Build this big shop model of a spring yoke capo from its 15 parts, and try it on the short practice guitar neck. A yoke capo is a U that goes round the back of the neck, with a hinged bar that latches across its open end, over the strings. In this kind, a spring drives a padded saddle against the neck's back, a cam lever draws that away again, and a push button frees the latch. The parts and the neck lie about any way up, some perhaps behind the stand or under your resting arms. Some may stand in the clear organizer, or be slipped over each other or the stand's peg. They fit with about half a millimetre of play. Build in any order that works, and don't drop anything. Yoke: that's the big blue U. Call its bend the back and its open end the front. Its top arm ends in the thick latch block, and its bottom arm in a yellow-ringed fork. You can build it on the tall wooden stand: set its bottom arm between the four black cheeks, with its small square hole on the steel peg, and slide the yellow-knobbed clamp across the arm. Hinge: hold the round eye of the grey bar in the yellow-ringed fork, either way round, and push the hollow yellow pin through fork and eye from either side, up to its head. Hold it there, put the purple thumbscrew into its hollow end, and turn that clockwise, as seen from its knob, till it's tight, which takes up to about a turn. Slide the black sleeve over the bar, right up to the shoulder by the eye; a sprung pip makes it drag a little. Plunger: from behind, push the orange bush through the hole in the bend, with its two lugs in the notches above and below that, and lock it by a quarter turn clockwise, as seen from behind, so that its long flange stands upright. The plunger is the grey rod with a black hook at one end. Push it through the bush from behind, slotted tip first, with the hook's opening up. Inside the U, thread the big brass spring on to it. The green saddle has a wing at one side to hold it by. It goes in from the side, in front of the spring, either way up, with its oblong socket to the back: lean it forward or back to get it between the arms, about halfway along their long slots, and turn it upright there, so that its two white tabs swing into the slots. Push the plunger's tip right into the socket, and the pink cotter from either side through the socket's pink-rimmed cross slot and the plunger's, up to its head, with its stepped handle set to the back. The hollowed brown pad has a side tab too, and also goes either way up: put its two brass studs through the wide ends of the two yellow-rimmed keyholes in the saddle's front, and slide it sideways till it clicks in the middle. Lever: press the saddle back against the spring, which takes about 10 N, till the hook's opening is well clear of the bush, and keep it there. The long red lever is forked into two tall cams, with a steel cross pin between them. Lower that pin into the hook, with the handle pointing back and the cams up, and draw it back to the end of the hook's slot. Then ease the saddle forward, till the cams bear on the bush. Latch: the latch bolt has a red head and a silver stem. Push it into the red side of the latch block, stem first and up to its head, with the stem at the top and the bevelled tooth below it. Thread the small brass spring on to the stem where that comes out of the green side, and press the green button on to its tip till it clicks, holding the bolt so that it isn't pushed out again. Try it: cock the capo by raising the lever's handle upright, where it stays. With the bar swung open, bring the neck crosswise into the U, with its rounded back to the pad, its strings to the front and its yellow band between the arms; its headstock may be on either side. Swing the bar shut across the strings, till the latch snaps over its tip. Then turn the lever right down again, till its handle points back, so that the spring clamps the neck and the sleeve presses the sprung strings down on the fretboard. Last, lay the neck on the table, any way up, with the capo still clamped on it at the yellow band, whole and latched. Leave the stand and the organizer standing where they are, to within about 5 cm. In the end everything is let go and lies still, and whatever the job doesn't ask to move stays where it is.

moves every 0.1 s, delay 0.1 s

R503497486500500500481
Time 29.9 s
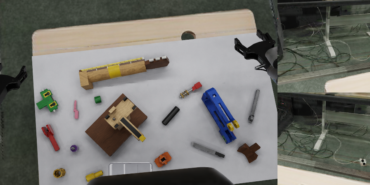C579 R583716334472557577593497536063e583656222 L412718311509559580599501489063e438655204

R506493471500499500481
R507495465499499500488
R506496465e509494466
R505497464e512491464
R511498463498500500500
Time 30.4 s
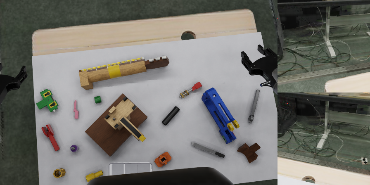C579 R584713320470557577593497538045e584655210 L412718311509559580599501489063e438655204

R510498464
R505499464
R504500464499499500500e505487470
R503501464e508484470
R507502463498500499500
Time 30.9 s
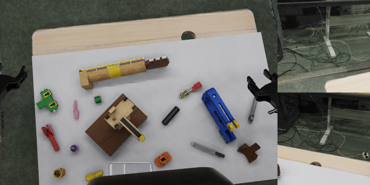C579 R587712302469558575592497539045e585650195 L412718311509559580599501489063e438655204

R506503464
R502504465499499500500
R502506464499499501500e501486480
R502507465e503485480
R503509465498500500500
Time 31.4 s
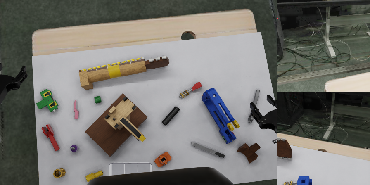C579 R588714284468559574591497541045e584644184 L412718311509559580599501489063e438655204

R501511465498499500500
R499512466
R498514469498500501500
R496517470e500494494
R496518471499499501500e502495495
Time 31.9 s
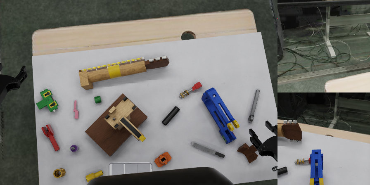C579 R588720267467561572590498543045e581640178 L412718311509559580599501489063e438655204

R497522473
R493523478499499501500
R490521483499499501500
R495513491
R495512496499500501500e506501503
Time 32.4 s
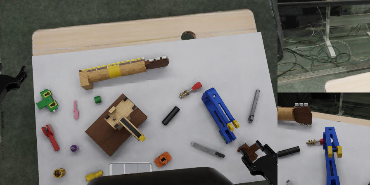C579 R585731254465563570589499545045e581640179 L412718311509559580599501489063e438655204

R495513497e508502505
R496514496
R497511498500499500500
R496508499
R498506500
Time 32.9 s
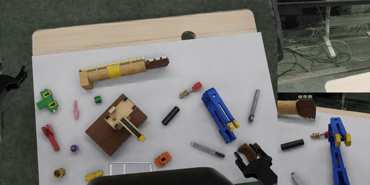C579 R582738252464563569589500546045e583642182 L412718311509559580599501489063e438655204

R497506500
R497505500
R497505499e506499501
R498505499e507499501
R502504499
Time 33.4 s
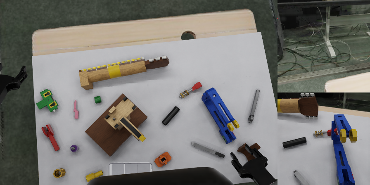C579 R580741252464563569589500546045e584643184 L412718311509559580599501489063e438655204

R501502500
hold
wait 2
R494504513
R488508526499499499500
R482509533
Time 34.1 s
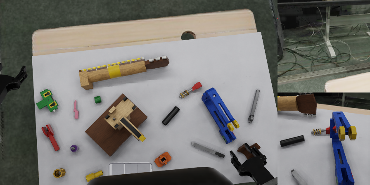C579 R580743255464564569589500546045e584644185 L412718311509559580599501489063e438655204

R489506521
R489506520
R489509524
R486508525
R491506516e506503508
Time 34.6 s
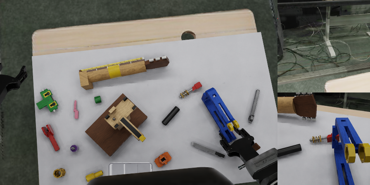C579 R573747268464564568588499547045e583648190 L412718311509559580599501489063e438655204

R492506512e507502507
R498507511
R497506510
R496504508
R497504507
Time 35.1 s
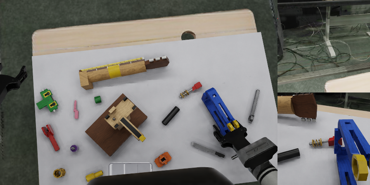C579 R570750274464564568588500547045e584650195 L412718311509559580599501489063e438655204

R498504506
R498504505
R498504505
R497503505e506501505
R497502505e506500504
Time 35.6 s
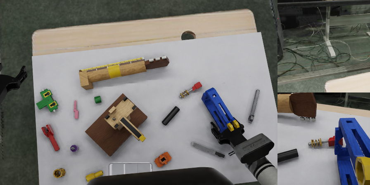C579 R568752276464564568588500547045e584652198 L412718311509559580599501489063e438655204

R502502502
R502501500
hold
hold
hold
R501500500500500500460
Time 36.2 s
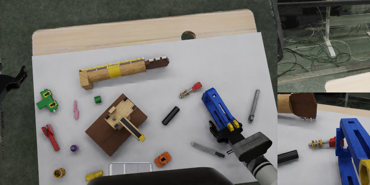C579 R568753277464564568588500547045e585652199 L412718311509559580599501489063e438655204

R501500500500500500460
R501500500500500500470
R500500500500500500476
R500500500500500500476
R500500500500500500476
R500492500
R500485500
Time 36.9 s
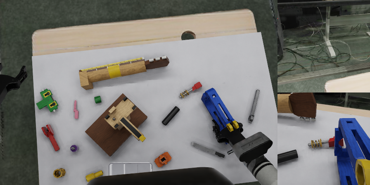C579 R568752277464564568588500547026e585651199 L412718311509559580599501489063e438655204

R501481499
R502479498
R502487498
R503498497
hold
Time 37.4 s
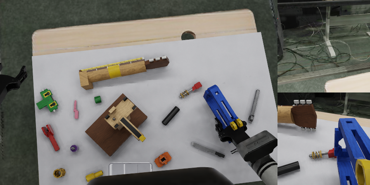C579 R568744278464564568588500547026e589646191 L412718311509559580599501489063e438655204

hold
hold
R487490503493503503490
R474480507486505505490
R473475510486503503490
R483477511486503500490
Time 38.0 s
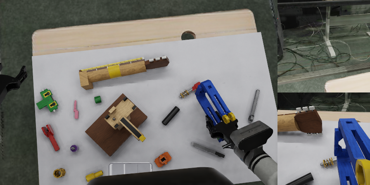C579 R558739278462570560591515540026e600641196 L412718311509559580599501489063e438655204

R488475515486503500490
R487476518485505502490
R477475515485505504490
R472475512485505505490
R472475512485505505490
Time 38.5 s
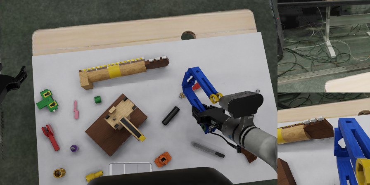C579 R546727283461582541592531525026e620626241 L412718311509559580599501489063e438655204

R471475512485505505490
R471475512485505505490e481470546
R469474511484505506490e478467540
R469474512484506506490
R469474513485505506490
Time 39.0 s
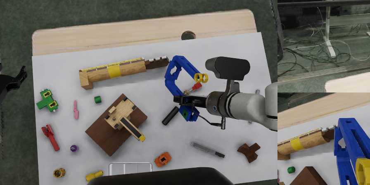C579 R531715288456587520589544504026e611610266 L412718311509559580599501489063e438655204

R469473512485505506490
R467471515485507507490e481483514
R465470514482509507490
R464471507478510508490
R466475501479508507490
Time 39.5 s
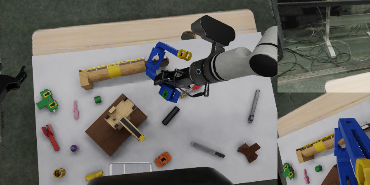C579 R516701296447585501584552483026e599599277 L412718311509559580599501489063e438655204

R470479502482505505490
R467475504483505506490e478518506
R467475504482505507490e474518506
R469477502482505506490
R467475502483505506490
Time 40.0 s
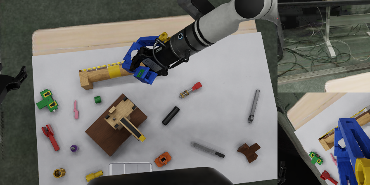C579 R501689300438576482574551456026e589607280 L412718311509559580599501489063e438655204

R478484500490502504490
R492496496497499502490
R499500496
hold
hold
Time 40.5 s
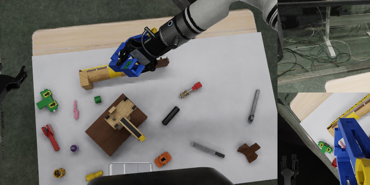C579 R494684301434571476570548448026e581609282 L412718311509559580599501489063e439655204

hold
hold
L513495495502503502478
L527489490505507504478
L532491488505507504487
L529491487505506504500e509498474
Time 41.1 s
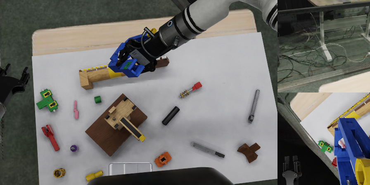C579 R494684300433570475570549448026e581609282 L419715309511555582598507482043e442656200

L531489487505507504500e505496472
L526491486504507504500
L526490487505506504500
L531489487506507504500
L529490488505506503500e505494479
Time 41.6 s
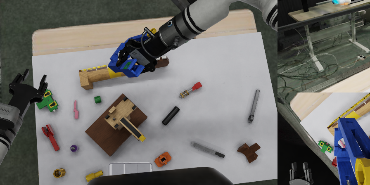C579 R494684300433570475570549448026e581609282 L434709302518548586594518470042e449654189

L528490489505506503500e500492477
L527490486505507505500
L526490487504506504500
L529489488505507503500
L531488488505507504500e501491482
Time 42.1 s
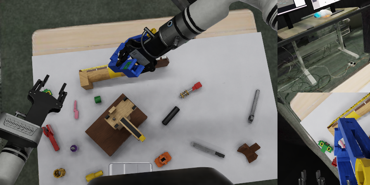C579 R494684300433570475570549448026e581609282 L450703296526542587587529460042e453651180

L529489489505506503500e496490480
L527490487505507505500
L526490487504507505500
L526490489504506503500
L516494493503503502500e492493490
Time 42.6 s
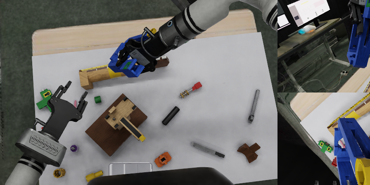C579 R494684300433570475570549448026e581609282 L465697291534536587578540452042e455647173

L513495495502503501500e486493490
L512496494502503502500
L513494495502503502500
L511495495502503501500e490495494
L509497496502502501500e484495494
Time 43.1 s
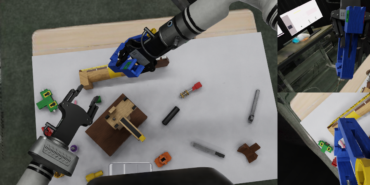C579 R494684300433570475570549448026e581609282 L473694288538533586574545450042e454645169

L506499497500501501500
L505498498500502501500
L505498498
L506498497501502501500
L506498497502502501500e490497497
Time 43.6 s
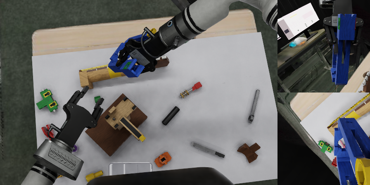C579 R494684300433570475570549448026e581609282 L476693286540533586571547448042e450643167

L504498498e487497498
hold
hold
hold
hold
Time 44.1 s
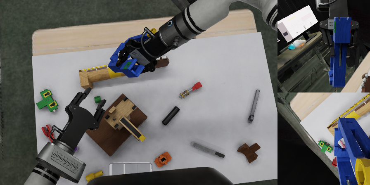C579 R494684300433570475570549448026e581609282 L477692286541532586571548448042e446643167

L510496511
L520492522500499501500
L523490524
L519492522e469508523
L515494519e491510518
L513494516501501503500
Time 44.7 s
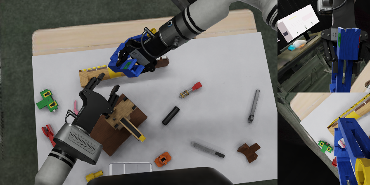C579 R494684300433570475570549448026e581609282 L486689295540532586572547449042e440646174

L508497510
L505501509e504505508
L504503510e497505510
L506502509
L504501506
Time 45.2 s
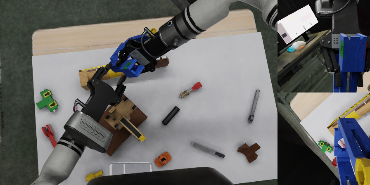C579 R494684300433570475570549448026e581609282 L490689301540533586571549449042e445650178

L502501505
L502502505
L502502506e495503507
L502502506e493502508
L502502505
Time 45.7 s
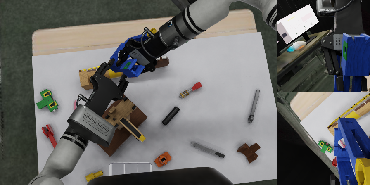C579 R494684300433570475570549448026e581609282 L491689304540532586571548449042e446651181

L502502503
L501501502
hold
hold
hold
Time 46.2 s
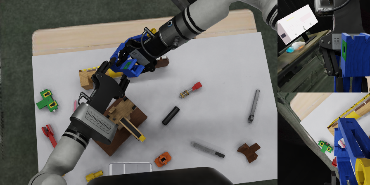C579 R494684300433570475570549448026e581609282 L492690305540532586570549449042e445652183

L500500500500500500460
L500500500500500500460
L500500500500500500473
L500500500500500500476
L500500500500500500476
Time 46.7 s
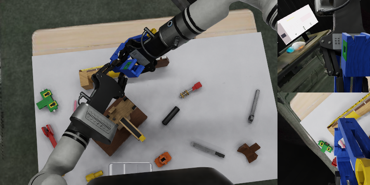C579 R494684300433570475570549448026e581609282 L492690305540532586570549449026e445652183

L500500500500500500476
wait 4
R500500500500500500514
R500500500500500500514
R500500500500500500511
hold
hold
hold
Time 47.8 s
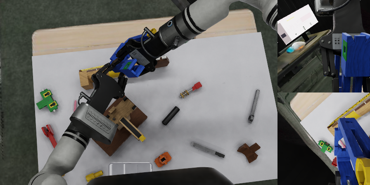C579 R494684300433570475570549448038e581608282 L492690305540532586570549449026e445652183

hold
R508492503
R516484506
R521479509
R522478508
R526475507
R529473506500501500500
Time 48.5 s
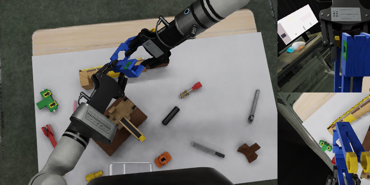C579 R502674304433570475570549448038e587603281 L492690305540532586570549449026e445652183

R529477496499505501500
R528482486497508503500
R525488487498507503500e540500479
R519493483498509503500e540504474
R515498472497510504500
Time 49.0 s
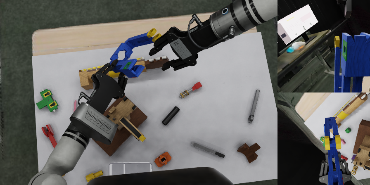C579 R514664299428566480563550441038e605599274 L492690305540532586570549449026e445652183

R517501471497511503500
R509504473497512504500
R502508471497512505500
R500510470496511504500
R495513472496510504500
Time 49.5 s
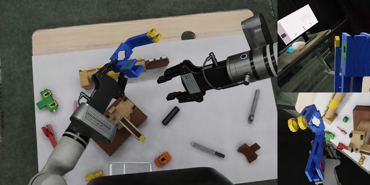C579 R517665282420559491546551428038e622600257 L492690305540532586570549449026e445652183

R490516473497510504500e511519475
R488517472497510504500e509521476
R493510483498505503500
R490511485498505502500
R484516482499507503500
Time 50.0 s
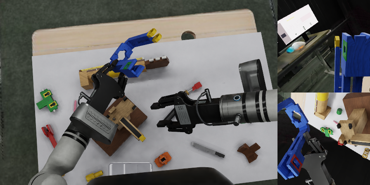C579 R513672270416554500532550419038e626607247 L492690305540532586570549449026e445652183

R481517473498506504500
R488510487499504502500
R486510488499504502500
R480516485499505503500
R477515479499504503500
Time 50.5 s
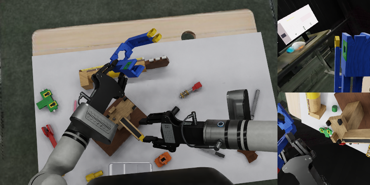C579 R505680261414551508521548415038e624612249 L492690305540532586570549449026e445652183

R484508490500503502500e483511520
R487506493500502502500e490517504
R487510492498503502500
R488511490498502501500
R490508493
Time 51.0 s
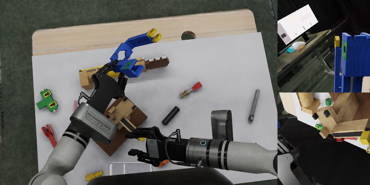C579 R498685255413548511515548414038e617619255 L492690305540532586570549449026e445652183

R492506494499502501500e498517489
R494505495e500515487
R495505495
R495504495498501501500
R495504496
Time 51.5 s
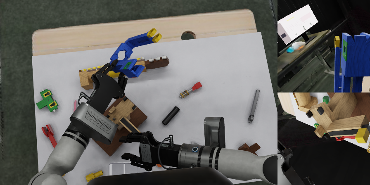C579 R494688253413547513512548413038e615626252 L492690305540532586570549449026e445652183

R495504496
R496504496e501511486
R498503497e502509486
R499501497497502501500
R499500499
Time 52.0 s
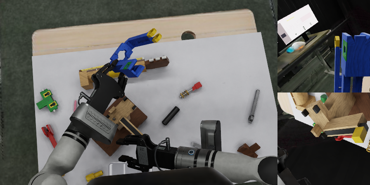C579 R493690252412546514512547413038e615630248 L492690305540532586570549449026e446652183

hold
hold
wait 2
L499492502493498503490
L498484504485497506490
L493484504482495509490
